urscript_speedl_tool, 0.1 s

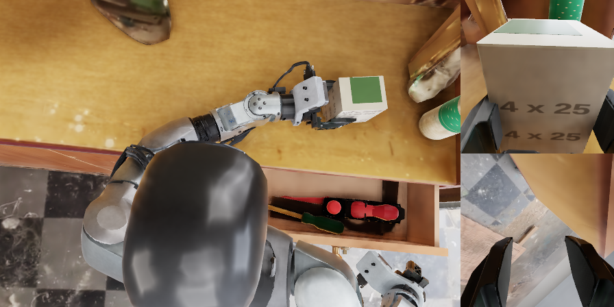R 360 739 -127, 48 84 26, 50 -50 70, 41. L 221 626 196, 100 4 6, 6 -1 -100, 58. Camera 863, 0 99 16, 100 0 0

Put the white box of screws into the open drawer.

speedl(in_tool([0.000, 0.000, 0.000, 0.00, 0.00, 0.00]), a=5) # right
rq_move(129) # right
speedl(in_tool([0.022, -0.006, -0.006, -0.01, -0.04, -0.05]), a=5) # left
rq_move(199) # left
